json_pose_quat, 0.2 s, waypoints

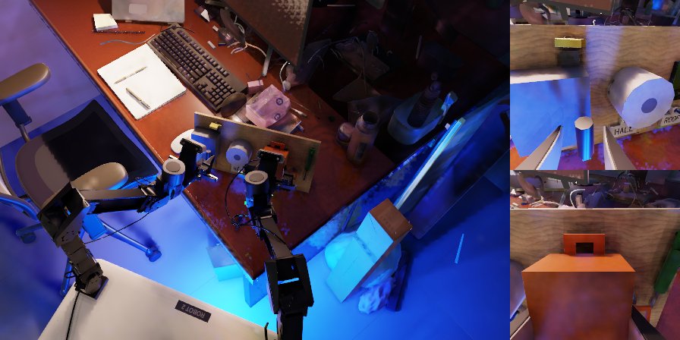R 487 -68 140, 93 10 -36, 10 -99 0, 72. L 448 130 134, 93 -17 -31, -15 -98 8, 38. Camera -153 -269 1244, 47 19 -86, 37 -93 0
{"right": {"position": [0.487, -0.068, 0.140], "rotation": [0.029, -0.824, -0.042, -0.564], "gripper": 0.072}, "left": {"position": [0.448, 0.130, 0.134], "rotation": [0.078, 0.809, -0.038, 0.581], "gripper": 0.038}}

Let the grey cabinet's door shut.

{"right": {"position": [0.491, -0.066, 0.140], "rotation": [0.030, -0.824, -0.042, -0.564], "gripper": 0.031}}
